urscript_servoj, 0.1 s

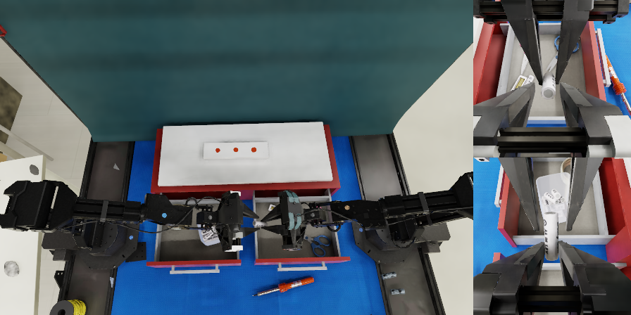R joints 0 -15 39 0 11 0, -3 -48 209, 0 82 -58, 100 0 0, 13. L joints 0 -4 28 5 7 -4, -2 -23 222, 2 -86 -51, -100 -1 -2, 25. Camera -158 30 1012, 41 0 -91, -2 -100 0
servoj([0.0072, -0.2700, 0.6892, 0.0006, 0.1944, 0.0067]) # right
rq_move(204) # right
servoj([-0.0084, -0.0664, 0.4865, 0.0809, 0.1226, -0.0779]) # left
rq_move(153) # left

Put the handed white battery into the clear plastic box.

rq_move(230) # right
servoj([-0.0054, -0.0663, 0.4868, 0.0180, 0.1211, -0.0125]) # left
rq_move(225) # left
